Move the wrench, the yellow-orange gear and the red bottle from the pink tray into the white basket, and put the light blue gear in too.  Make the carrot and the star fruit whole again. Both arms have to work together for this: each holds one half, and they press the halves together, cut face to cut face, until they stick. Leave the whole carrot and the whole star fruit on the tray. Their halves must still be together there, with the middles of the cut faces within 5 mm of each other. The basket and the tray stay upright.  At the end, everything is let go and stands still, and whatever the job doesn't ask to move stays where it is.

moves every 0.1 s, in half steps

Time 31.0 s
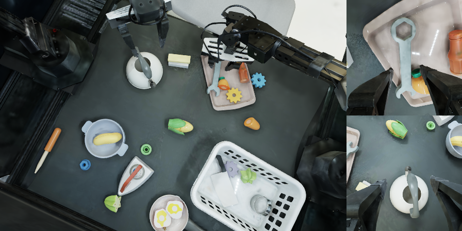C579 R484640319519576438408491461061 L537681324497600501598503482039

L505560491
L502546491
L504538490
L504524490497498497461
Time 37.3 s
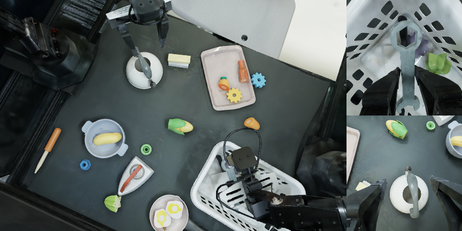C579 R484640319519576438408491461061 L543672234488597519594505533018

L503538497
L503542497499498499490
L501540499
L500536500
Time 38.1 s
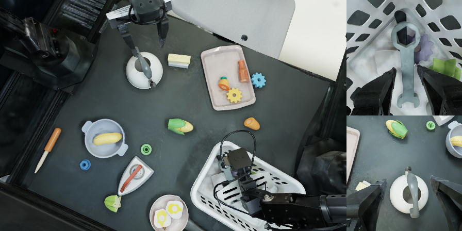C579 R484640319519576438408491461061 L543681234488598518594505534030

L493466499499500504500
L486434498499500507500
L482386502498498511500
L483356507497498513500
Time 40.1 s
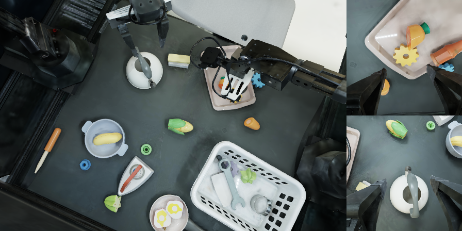C579 R484640319519576438408491461061 L548673303509600496546500589060

L489488512
L491486510503502505500
L492486509
L492488509
L492488509
L492486509
L495488509
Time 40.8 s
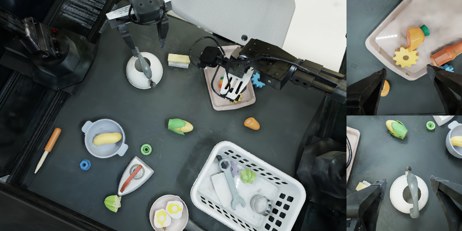C579 R484640319519576438408491461061 L547673304508600496546500589060

L496490507
L496490507
L496490504
L496490504
L496492504
L496492504
L496492504
L496492504
L496492504
L498492506
L499492504
L499492504
L497492503
L497492503
L503526500500502503500
L510558495
L515580492
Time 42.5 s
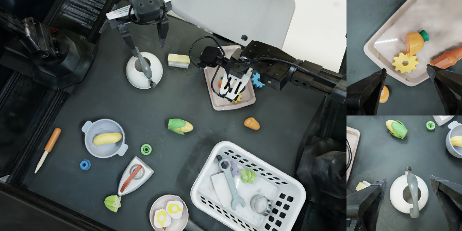C579 R484640319519576438408491461061 L547677305505600498546500589060

L516588488
L514572491
L514556491
L512536492496502496460
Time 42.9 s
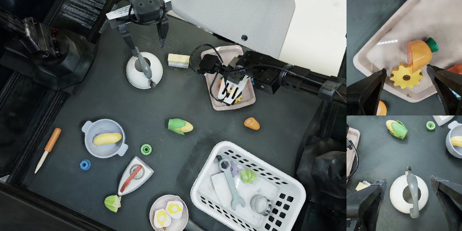C579 R484640319519576438408491461061 L547687304505600498546500589053

L511522491496502496460
L511514491496502496460
L511514491497500497460
L511514491497500497460
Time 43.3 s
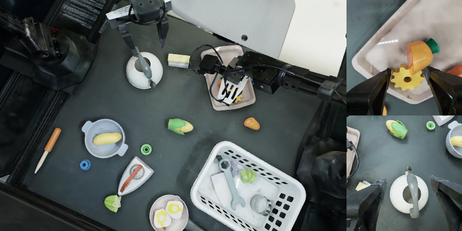C579 R484640319519576438408491461061 L548687304505600498547500588046

L511514491496500496460
L511514491
L511514491
L511514491
L511514491
L509514492
L509512492
R518508498500504503495 L508486485499500499490
R537516495502510504495 L507460477499498499490
R568532493507520507500 L505418456505488507490
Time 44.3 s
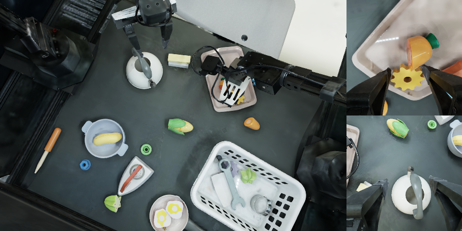C579 R488643319515577438408488464057 L549685302506600496547501588046

R590542492513528506500 L498386442511478515490
R609552492519534503500 L484372424517464523490
R617558495523538499500 L479372412520454526490
R622558496525538493500 L473382398521446527490
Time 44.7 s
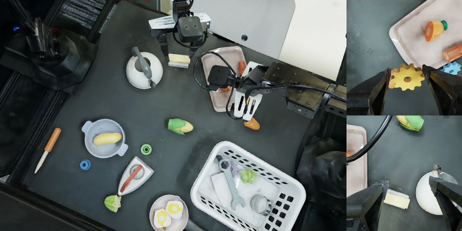C579 R506653319501583445403488481057 L547664290493600506527497596046

R623556497526536489500 L472392390520440526490
R624552496526534486500 L470416377517432523490
R626552497527532484500 L470434366515428519490
R619550496523526483500 L470460356511426512490
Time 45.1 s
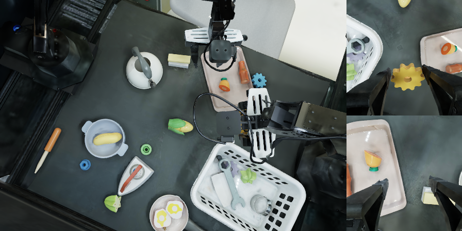C579 R525664319497590457400495497057 L543650272478597509493489599046

R610548496520522483500 L469478352509424508490
R582536498512514487500 L466490349507424504490
R559524499509510490500 L461496348507422501490
R534504501505506491500 L464500350506426500490
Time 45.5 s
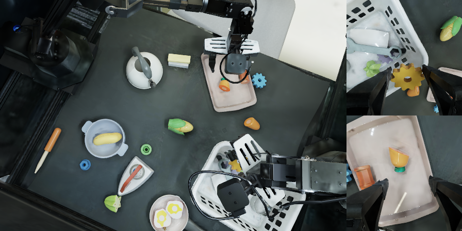C579 R540674319498594465400500506057 L537648243473596501444483581046

R518490498502504494500 L466502355506432500490
R511484497500504494500 L473534383504446490490
R508482497500502494500 L480566408505456480490
R508482497501502496500 L492594452505474480490
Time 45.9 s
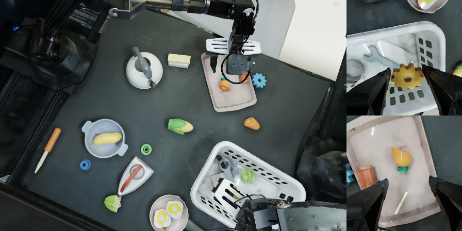C579 R541675319498594465400500507057 L534654225479598496421486560046

R505482497 L500606482503488484490
R505482497 L501590496502496491490
R505482497501502493500 L501572499501498496490
R505482497501502493500 L500540500
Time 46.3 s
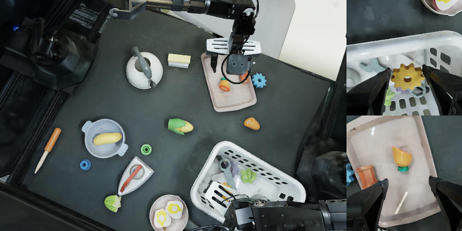C579 R541675319498594465400501507057 L533669223485599497418490556046

R505482497 L501520499
R504480496 L503508497
R501480496 L504506498
R501480496 L504506498
R503480497 L504506498
R503480497 L503506497
R503480497 L503506497
R501480496 L503506497
R503480497 L504506498
R501480496 L503506497
R501480496 L504506498
R501480496 L504506498
R501486496 L504506498
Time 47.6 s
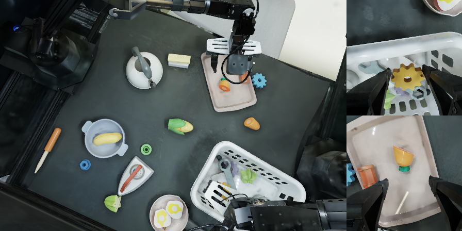C579 R542675319499594465400501507057 L533670223485599497418490556046

R501490499 L503504497
R501496499 L503504497
R501498501 L501504499
R500496500 L501504499
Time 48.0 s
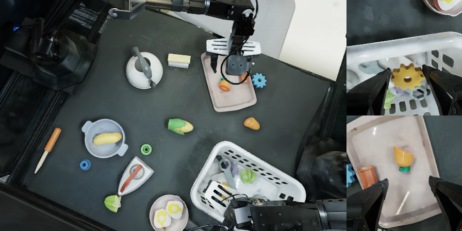C579 R542676319500594465400502507057 L533670223485599497418490556046

R500494500 L501504499
R500492500 L501504499
R501490501 L501504499
R500490500 L501504499
R501492501 L501504499
R500492500
R500492500
R500490500
R501490499
R501490501
R501490501
R501490501
R501490499
R501490501
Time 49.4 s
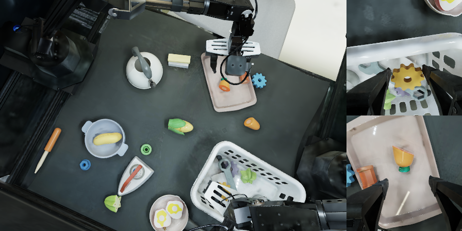C579 R541676319500594465400502507057 L533671223486599497417490556046

R501494501
R500496500
hold
hold
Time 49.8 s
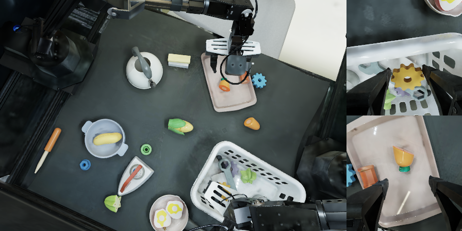C579 R542676319500594465400503508057 L533671223486599497417490556046

L500512506499506501490
L499524513497510503490
L499536513496510502490
L501542511496508502490
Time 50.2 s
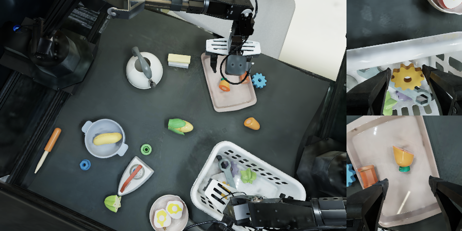C579 R541675319500594465400503508057 L533675223485599496419490558046

L502540510497506500490
L499536507
L499522507500502500514
L499508507500502500514
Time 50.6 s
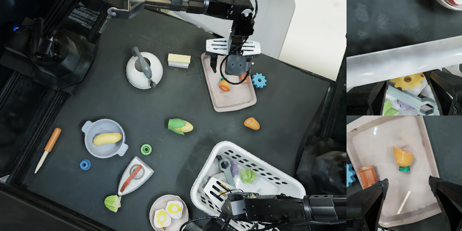C579 R541675319500594465400503508057 L534681223485599495420491559052

L499500507500502500512
L499500507
L492468506499502504500
L485438505499502507500
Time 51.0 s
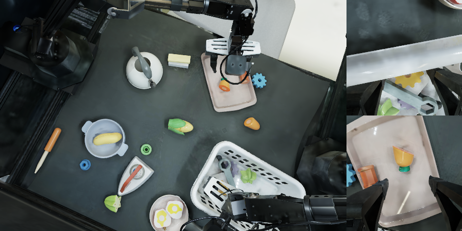C579 R541675319500594465400503508057 L534679223485599495420491559059

L482392505500502508500
L483360507500502508500
L501356520491514522489
L516360536482524535489
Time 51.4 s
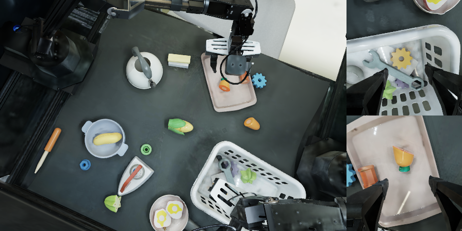C579 R541675319500594465400503508057 L534662224481598494421488560054

L539390570475540540493
L558420597475552537500
L569456612475562531500
L572480615476568527500
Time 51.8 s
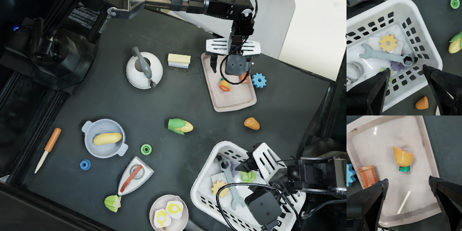C579 R541675319500594465400503508057 L544646241455589490449484584048

L570502611477570525500
L568512607479572524500
L565530598477572517500
L562544596475574510500
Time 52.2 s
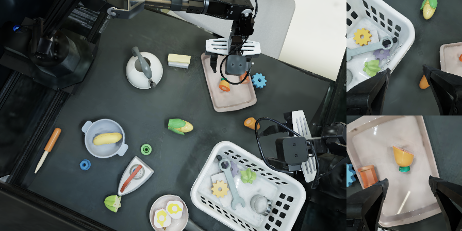C579 R541675319500594465400503508057 L555648257443582500485490598048

L559570587470572500500
L557588580464568492500
L552596568461560487500
L549594560461552484500
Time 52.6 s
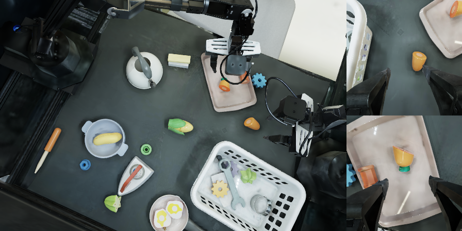C579 R541675319500594465400503508057 L566663272448585506530512595048

L535572542469536486500
L524552530478524491500
L512528516488512495500
L505512510494506498500
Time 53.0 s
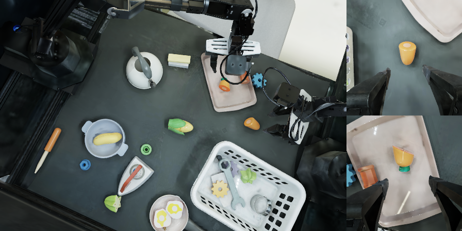C579 R541675319500594465400503508057 L570672277454589502543521588048

L500504506
L500502506
L499498507
L499500507
L499500507
L499498507
L499498507
L499498507
L499498507
L499498507
L499498507
R498520487507496504500 L493524502500504497505
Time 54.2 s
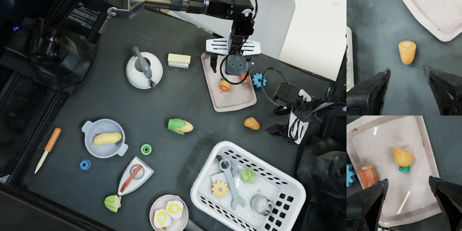C579 R542675319500594466400503507057 L570673277454589501544521587049

R497544473513494506500 L487548497497506495505
R498560463513496506500 L478564494497504495500
R495574463509498505500 L477570493497502495500
R495568479506498505500 L480556495
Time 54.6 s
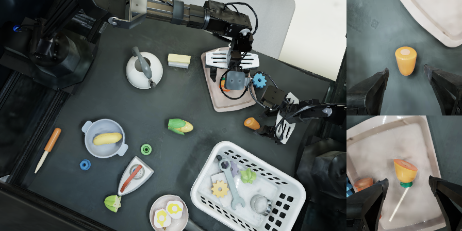C579 R542682313500596472400502506057 L566682277456590502546521586052

R494556492 L484542497
R494538500502498504460 L491522498499500499460
R494530500502498504460 L497510497499500499460
R494524500502498504460 L498504496500500500462
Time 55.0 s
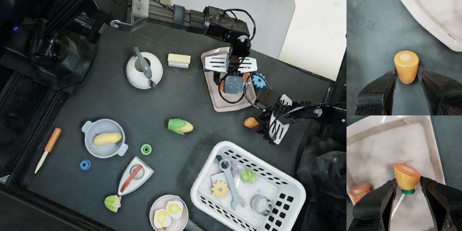C579 R542685312501596473400502506031 L565686277457590502547521586026

R494520500502498504470 L498504496500500500475
R493522502500500506470 L500504497500498500476
R492522500500500506470 L501502496499498499476
R494522500 L501502496
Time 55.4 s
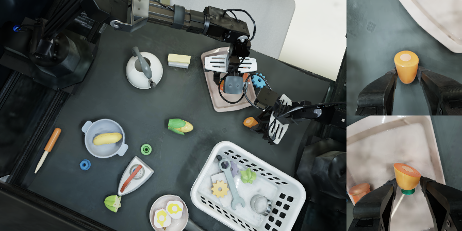C579 R542685312501596473400502506031 L565686277457590502547521586025

R494522500 L502504494
R494522500 L500500500500498500490
R494522500 L497498503
R501486511501498501490 L502470510503500503490
R507452522500496497490 L505444515
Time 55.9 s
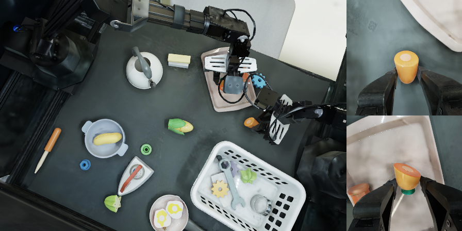C579 R541685312499596473400501506031 L565684277457590502547521586025

R494432527507478495490 L493418529488514513490
R485416529512458489490 L483410541471526520490
R474422533517442483490 L469420547449530524490
R470436537517434481490 L459432549435526525490
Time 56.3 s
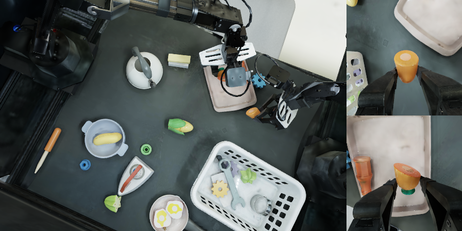C579 R538673317511598482403507478031 L561671283447584490555544571024

R468444536514430475490 L453438549427520528490
R467448535511432472490 L453438549425514533490
R467448537505434467490 L453434549427506537490
R465448539501436463490 L455432551430500539490
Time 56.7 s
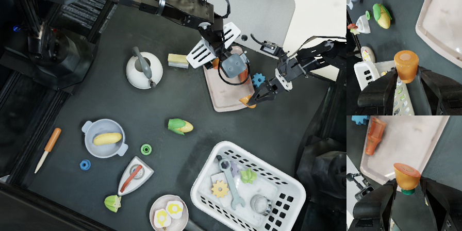C579 R532664323532595496424523439031 L553661291431561460548579538024

R476448521492440461490 L454428555436490542490
R485450505486446458490 L454426558440484546490
R502464480490470472490 L456446555457478539490
R516476466495488488490 L460464550472476534490
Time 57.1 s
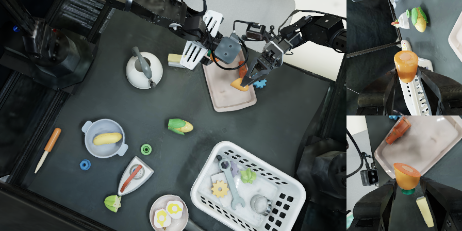C579 R529656323550587502451530419030 L546652300426526438526596511024

R514492475 L466482547488484519490
R513494488 L468494541496492507490
R513500501 L476492527
R511500502 L489490512
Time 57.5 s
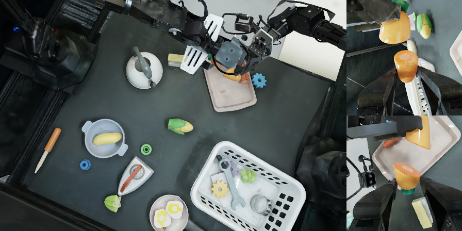C579 R530654321550586502451530418030 L542653307428521434522597507024

R511502502 L495486503
R511502502 L494484500
R511502502 L494482500
R511502502 L496484499
R511502502 L496484499
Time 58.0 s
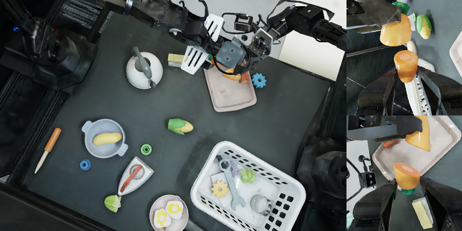C579 R530655321550586502451530418030 L541653307428521434522597507024

R509500502 L496484499
R506500502 L496484499
R504500501 L496484499
L497486500
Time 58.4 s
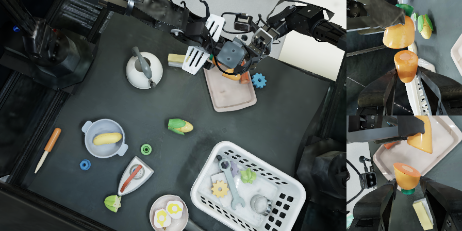C579 R531655321550586502451531418030 L541653307428520434521598507024

L497490500
L500490500
L500492500
L500492500
L500492500
L500492500
L500492500
L500492500
L500492500
L500492500
L500494500
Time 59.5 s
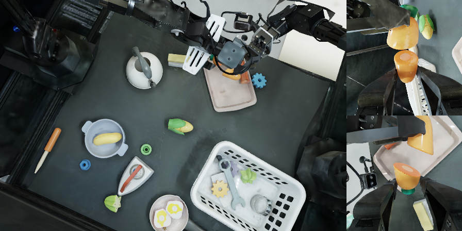C579 R531655321551586502452531418030 L541652307428520434520598507024

hold
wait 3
R500500497 L503500503499504499490
R498500496503496503490 L506502505494508498490
R500500494504496504490 L507502507493508496490
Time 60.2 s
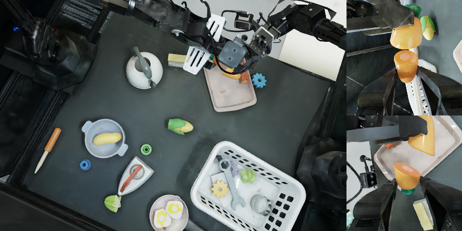C579 R531655321550586504453531417030 L541651307427520434520598507024

R500500492504496504490 L506502505493508496490
R501500487 L502506510494506495490
R503500487 L497510513496504496490
R505498486 L492510515
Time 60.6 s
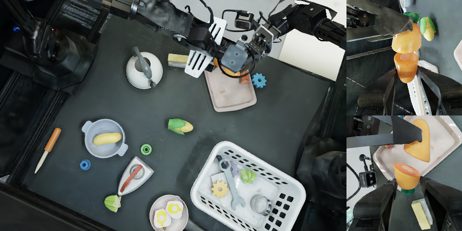C579 R532655320549587506454531417030 L540651308426520436521598506024

R506498484 L491514516
R507498483 L490518515
R509498478 L487516518
R511498472 L484514518
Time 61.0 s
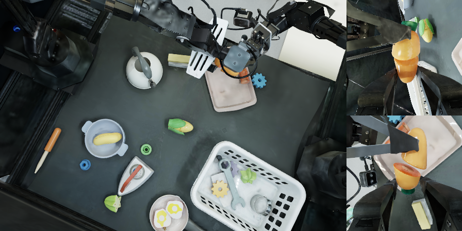C579 R532655320547588508455532417030 L540652310427521435523597505024

R516494466 L480510520
R516490466498506496490 L481502515500502503490
R515488468498506493490 L479492511
R511486470497506492490 L480492504500504506490
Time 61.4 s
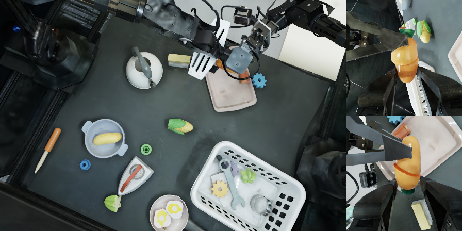C579 R533655319547588508455532417030 L540652312427521435523597506024

R500494482497504495490 L487496497
R498494487497504495490 L491496492
R497494489497504495490 L493496493
R495494490498504496490 L492494491
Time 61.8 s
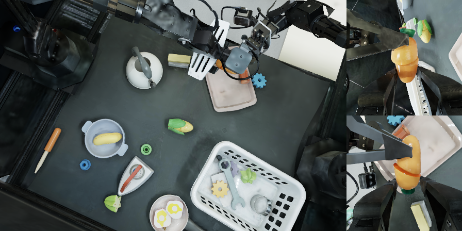C579 R533655319548588507455531416030 L540652311427521435523597505024

R494494495 L492492485
R494496495 L494494489
R494496498 L494494492
R493500499 L493496493
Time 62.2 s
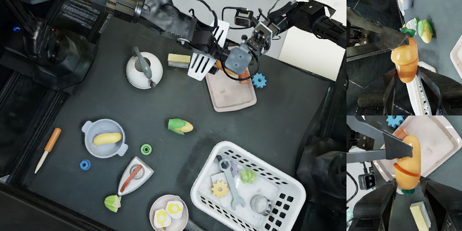C579 R533655318549587506455531416030 L540652310426520436522597505024

R493498499 L491496495
R493500499 L493498493
R494500498 L493496493
R494500498 L493498493
R494500500 L493498493
R494500500 L493498496
R494500498 L493498496
R494500498 L494498495
R494500500 L494496495
R494500498 L494496495
R494500500 L494496495
R497500500 L494496495499498501519
R500500500 L494496495500496500519
L493498496500496500515
L501500501
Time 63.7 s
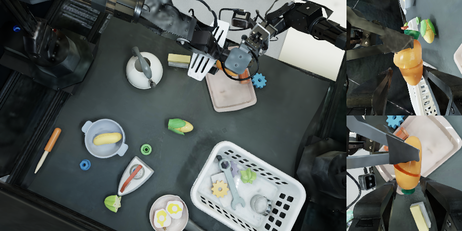C579 R533655318549587506455531416030 L538651309427520435521598506042

L526500528500502500500
L545498551
L562486560501508490516
L571478558499514480516
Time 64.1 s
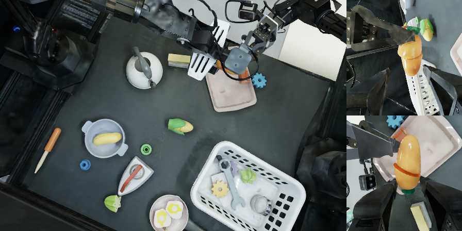C579 R533655318549587506454532417030 L544648314426522436524597506053

L558480501489510458509
L542478447483504444500
L533492412478502432500
L531508402476504428500
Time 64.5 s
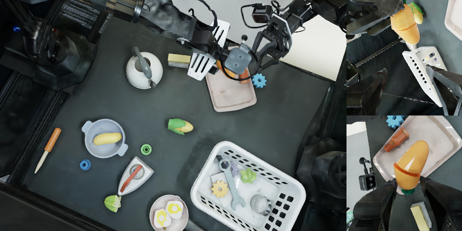C579 R533655318549587506454532417030 L550644308432536436549587496058

L535516403480508423500
L538520406484510422500
L539520409494510420500
L540520410500510419500
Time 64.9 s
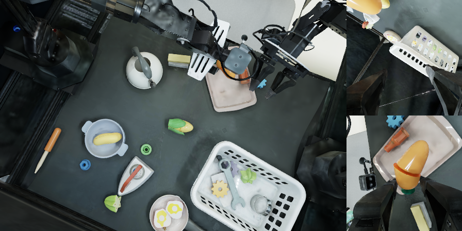C579 R533655318549587506454532417030 L556644289453560435585550484058

L540520410510512420500
L540522413518512422500
L536522412531510426500
L530522412540508428500
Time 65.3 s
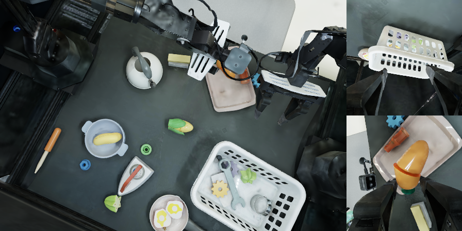C579 R533655318549587506454532417030 L560645271481583448598510481058

R506518481495498509490 L522520407553504440500
R515536465491494516490 L514522406564500450500
R531560456478478531490 L500518398573492469500
R544576454468464541490 L488516393578484484500
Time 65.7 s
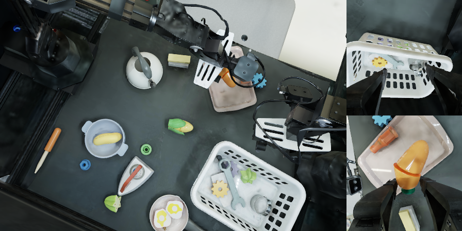C579 R536662312537593502457518411030 L561645251503598483598494481058

R537588461467460546490 L475518384575478503500
R531594468469464544490 L466522382570476514500
R516584488481476531490 L469556405563480511500
R504572501491488516490 L475588429558486501500
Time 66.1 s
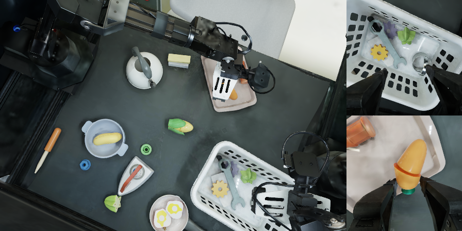C579 R539677306515599492471497404030 L557647229496599517600505492058

R503548505497494503490 L489606479545500492500
R506536505 L499604513531508490500
R502524507500496500520 L506590535516512491500
R499514507500498503520 L509576535509510492500
